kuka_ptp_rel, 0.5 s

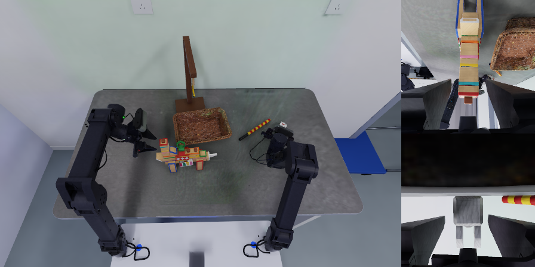R joints -12 130 58 58 18 2, 530 -457 35, 85 -47 -26, 49 87 1, 61. L joints -2 102 101 -82 47 82, 347 163 231, 4 -73 -68, 100 7 -2, 45. Camera -92 -8 955, 56 -2 -83, -3 -100 1

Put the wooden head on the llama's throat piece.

R: PTP_REL {A1 -0.25, A2 1.14, A3 1.85, A4 -0.86, A5 -0.17, A6 -0.03}
R: GRIP(19.9)
L: GRIP(46.4)
